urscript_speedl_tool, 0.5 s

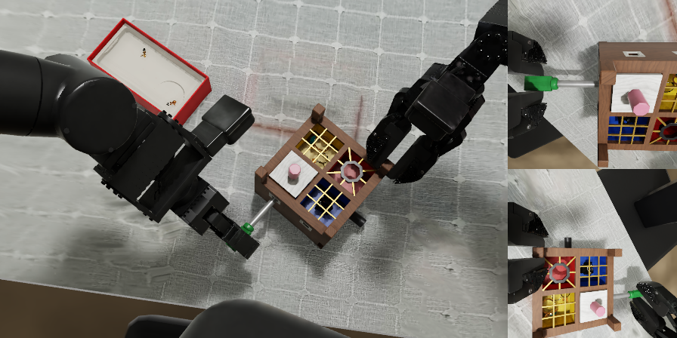R 189 748 209, -33 87 -38, -75 0 66, 14. L -24 792 110, 40 88 -25, 66 -47 -59, 20. Camera 867, 0 97 26, 100 0 0

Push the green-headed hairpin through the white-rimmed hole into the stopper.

speedl(in_tool([0.000, -0.001, 0.000, 0.00, 0.00, 0.00]), a=5) # right
rq_move(255) # right
speedl(in_tool([0.062, -0.001, 0.006, 0.00, 0.00, 0.00]), a=5) # left
rq_move(255) # left
